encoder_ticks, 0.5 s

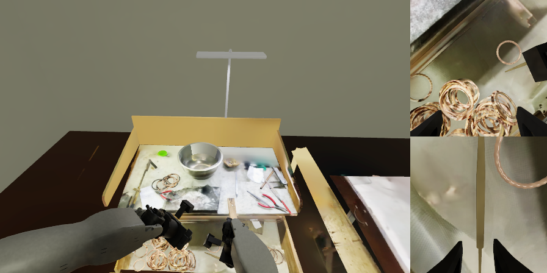R joints -12 0 23 77 85 -44 88, 527 -35 -70, 1 -1 -100, 93 -36 1, 31. L joints 59 53 -92 -99 75 36 -10, 568 149 52, 36 -34 -87, -68 -74 1, 74. Torso joints -297. Base. Camera 152 61 760, 83 1 -56, 1 -100 0
1911,2047,2311,2929,3010,1550,3045,31,2720,2656,996,916,2906,2463,1933,74,-297,0,0,2048

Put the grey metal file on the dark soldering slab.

1916,2067,2284,2908,3023,1575,3030,26,2720,2656,996,916,2906,2463,1933,73,-297,0,0,2048
